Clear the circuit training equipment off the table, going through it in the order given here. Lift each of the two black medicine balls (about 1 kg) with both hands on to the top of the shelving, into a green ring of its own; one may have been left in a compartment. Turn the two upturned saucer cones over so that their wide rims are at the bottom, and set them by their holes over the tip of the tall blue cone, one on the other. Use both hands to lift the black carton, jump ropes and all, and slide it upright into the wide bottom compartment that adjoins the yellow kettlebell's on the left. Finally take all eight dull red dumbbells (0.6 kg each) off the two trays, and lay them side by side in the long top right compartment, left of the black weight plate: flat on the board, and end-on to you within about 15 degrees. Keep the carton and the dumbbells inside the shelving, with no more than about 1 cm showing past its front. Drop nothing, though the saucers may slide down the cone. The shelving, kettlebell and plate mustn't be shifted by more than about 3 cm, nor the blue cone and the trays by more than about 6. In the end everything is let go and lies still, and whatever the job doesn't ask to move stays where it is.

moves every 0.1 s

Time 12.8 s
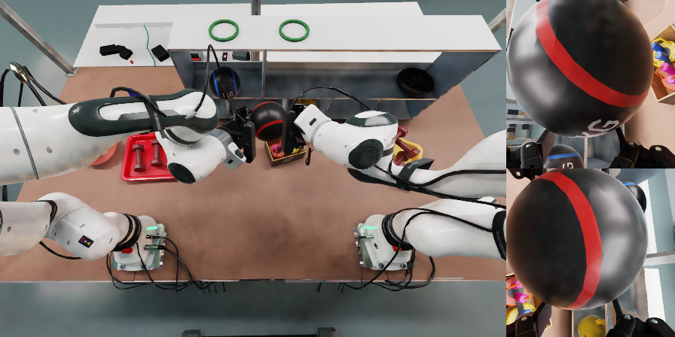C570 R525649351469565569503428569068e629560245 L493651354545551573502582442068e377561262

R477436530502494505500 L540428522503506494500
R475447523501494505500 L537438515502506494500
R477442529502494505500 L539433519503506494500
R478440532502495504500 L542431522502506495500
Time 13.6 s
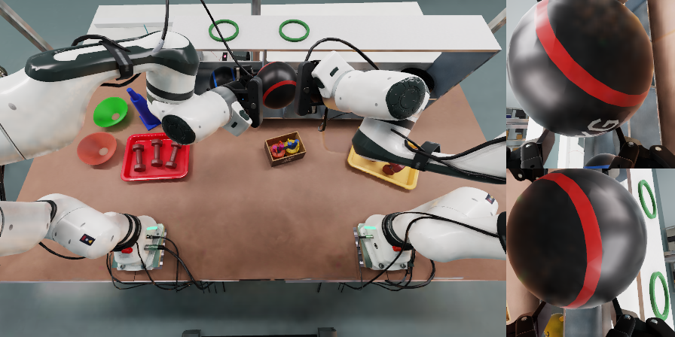C570 R530623368466563570502426567068e637560247 L498625371546549575502583444068e377561265

R481451534501497502500 L547444522500507494500
R481454539501497502500 L549447527501508494500
R481457545501497501500 L550450532501507494500
R479464551501497501500 L550456537501507494500
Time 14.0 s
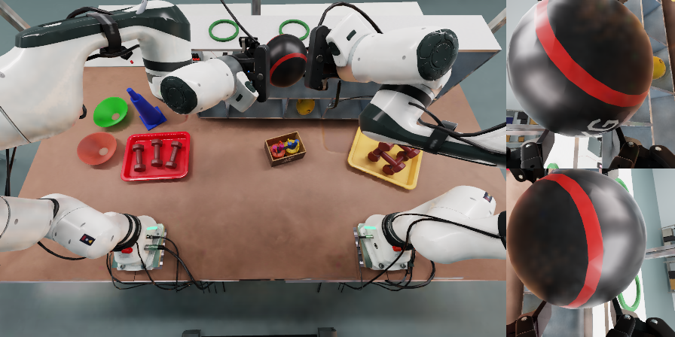C570 R535609378466562571502425566068e639560250 L503612381547548574503583445068e380561270

R477469557501497501500 L548461541501507494500
R474478559 L546469543501506495500
R472486561501498500500 L546475543501506495500
R471489562 L546478543502506495500
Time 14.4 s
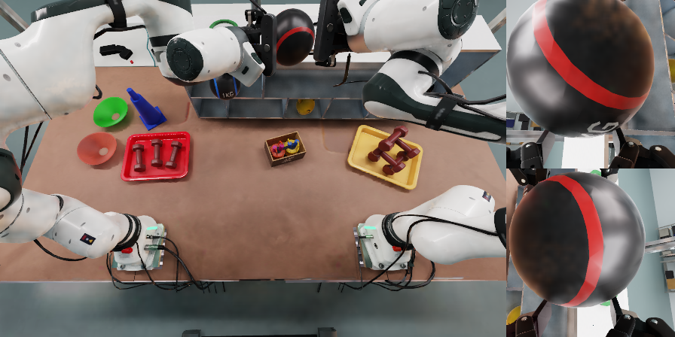C570 R539602390466561572502425566068e637560255 L507605395548547574503583445068e384564280

R470490563 L547478542502506495500
R467493550501497500500 L544480529502506495500
R467493550502497500500 L544480528502505495500
R467493551502497500500 L545479529502505495500
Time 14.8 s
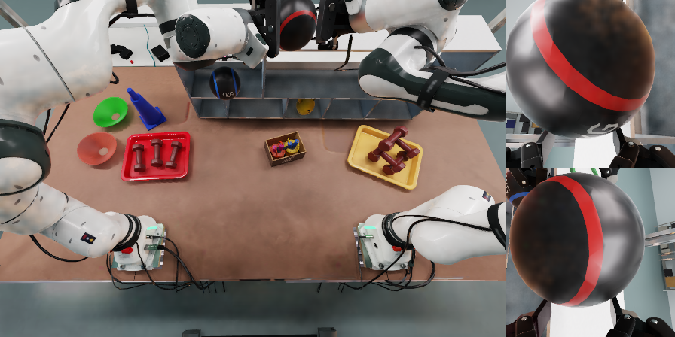C570 R542600403467561572502424565068e632560262 L510604408548546574504583445068e388568290

R468492556502497500500 L547477532502505495500
R466494547502497500500 L545478523502506495500
R466498549502497500500 L544482525503506495500
R464501548 L543485523502506495500
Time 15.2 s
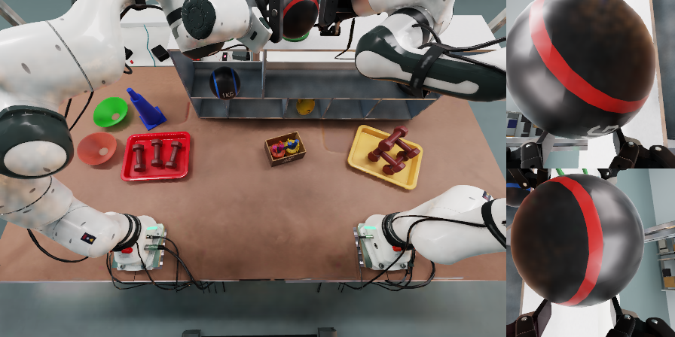C570 R544597413467561572502424565068e629560268 L512602419548546575505584446068e392573298

R464503548 L543486522502506495500
R463503543 L543486516502506496500
R462506539 L543488512502506496500
R462507535 L542489507502506495500
